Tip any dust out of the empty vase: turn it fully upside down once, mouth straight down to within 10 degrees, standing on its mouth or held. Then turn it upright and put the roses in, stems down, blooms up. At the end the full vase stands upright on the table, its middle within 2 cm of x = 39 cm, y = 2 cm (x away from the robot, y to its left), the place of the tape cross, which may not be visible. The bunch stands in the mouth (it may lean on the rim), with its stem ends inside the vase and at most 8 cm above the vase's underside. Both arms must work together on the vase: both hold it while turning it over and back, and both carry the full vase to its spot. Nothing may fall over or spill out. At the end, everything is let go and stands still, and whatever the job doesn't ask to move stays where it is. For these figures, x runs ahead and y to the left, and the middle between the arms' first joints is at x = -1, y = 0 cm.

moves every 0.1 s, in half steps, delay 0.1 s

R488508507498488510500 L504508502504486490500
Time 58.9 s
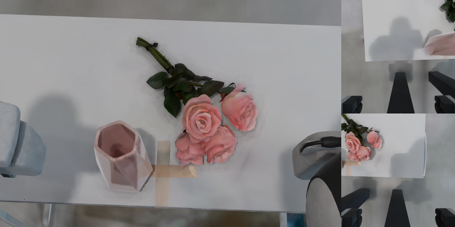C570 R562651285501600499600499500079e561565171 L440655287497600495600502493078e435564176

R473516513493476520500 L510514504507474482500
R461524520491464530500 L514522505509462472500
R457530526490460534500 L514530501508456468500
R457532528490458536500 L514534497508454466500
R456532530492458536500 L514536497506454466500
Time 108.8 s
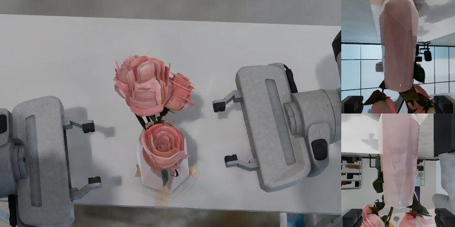C570 R521684309401500483517500401078e560581260 L475683301599500516484500599077e440572254

R498498498
R498498498
R498498498
hold
hold
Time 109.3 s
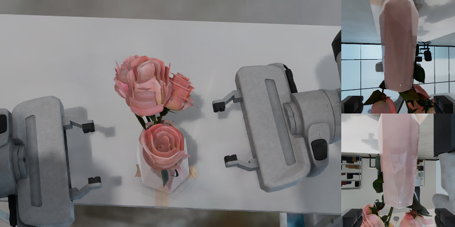C570 R521684309401500483517500401078e560581260 L475683301599500516484500599077e440572254

done
